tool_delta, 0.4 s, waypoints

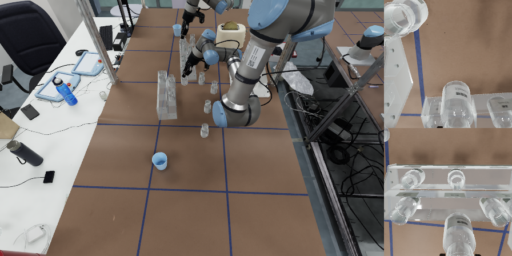R -76 743 1311, -34 94 -2, 6 0 -100, 40. L -62 856 1048, -50 87 2, -4 -1 -100, 40. Camera 1000, -1 82 58, 100 1 0

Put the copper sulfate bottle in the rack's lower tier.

R493598478501500503460 L466589433500500500460
